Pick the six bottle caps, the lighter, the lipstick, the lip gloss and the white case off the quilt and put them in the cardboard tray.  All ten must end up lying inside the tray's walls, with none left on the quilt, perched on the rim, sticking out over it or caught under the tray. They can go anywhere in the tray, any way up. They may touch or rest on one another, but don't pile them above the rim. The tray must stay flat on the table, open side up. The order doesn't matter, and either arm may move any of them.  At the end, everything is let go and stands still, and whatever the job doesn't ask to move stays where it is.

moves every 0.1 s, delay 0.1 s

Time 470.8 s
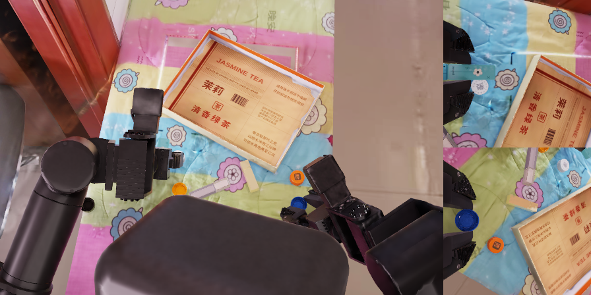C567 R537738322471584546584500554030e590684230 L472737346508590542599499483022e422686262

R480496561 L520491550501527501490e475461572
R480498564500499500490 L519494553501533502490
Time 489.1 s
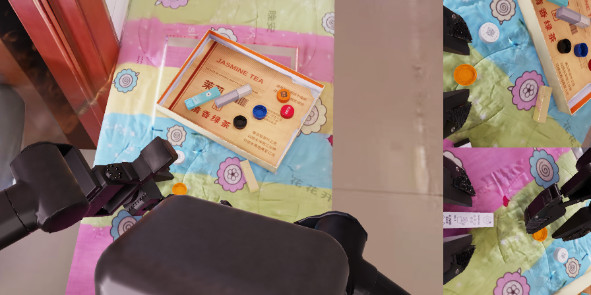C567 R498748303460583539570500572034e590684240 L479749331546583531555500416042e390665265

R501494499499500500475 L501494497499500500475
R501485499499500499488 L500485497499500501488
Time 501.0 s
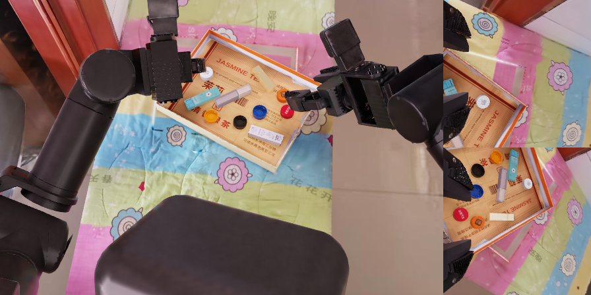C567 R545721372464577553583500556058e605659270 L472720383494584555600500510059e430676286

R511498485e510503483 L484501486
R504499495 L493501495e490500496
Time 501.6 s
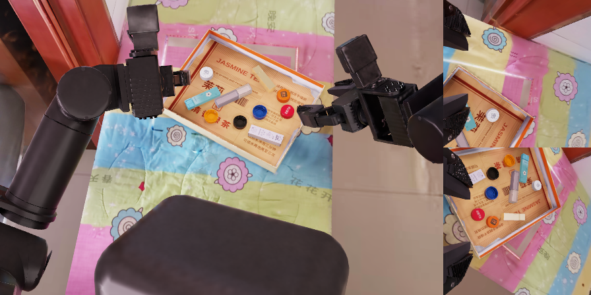C567 R548720368464577553583500556059e608660265 L468721380494584554600500510059e425678282

hold
hold
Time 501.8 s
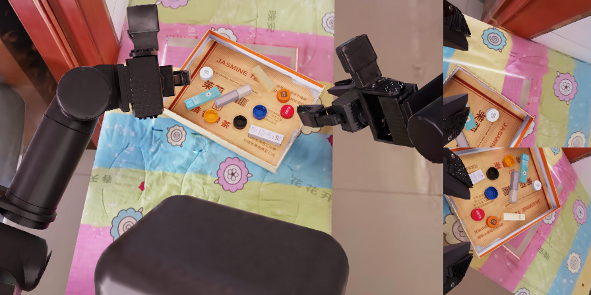C567 R548720368464577553583500556059e608660265 L468721380494584555600500510059e425678282

hold
hold
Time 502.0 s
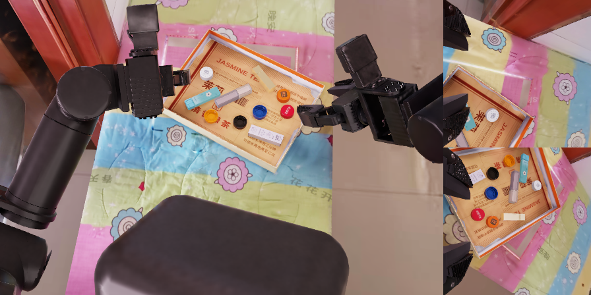C567 R548720368464577553583500556059e608660265 L468720380494584555600500510059e425677283

hold
hold
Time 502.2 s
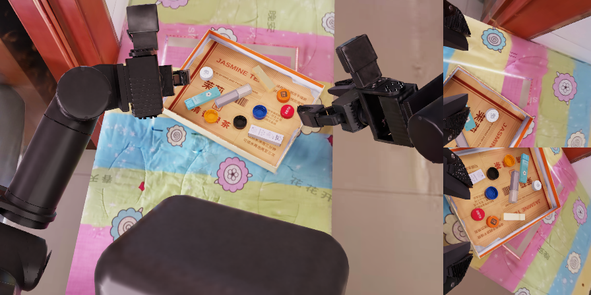C567 R548720368464577553583500556059e608660265 L468720380494584555600500510059e425677283

hold
hold
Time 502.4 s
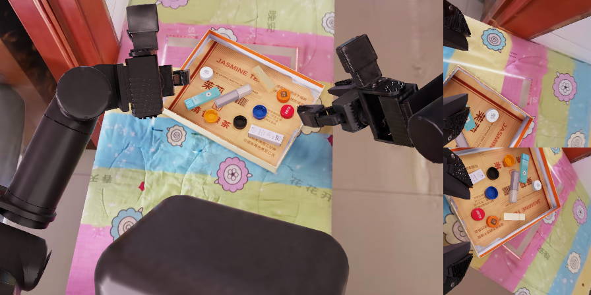C567 R548720368464577553583500556059e608660265 L468720380494584555600500510059e425677283

hold
hold
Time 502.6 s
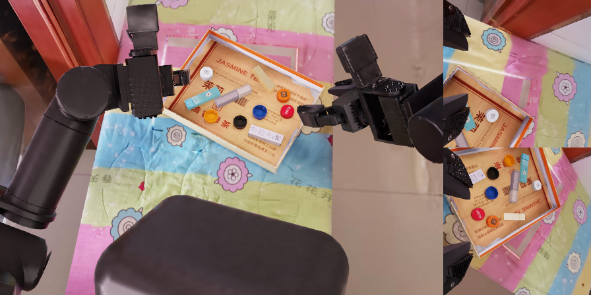C567 R548720368464577553583500556059e608660265 L468720380494584555600500510059e425677283

done
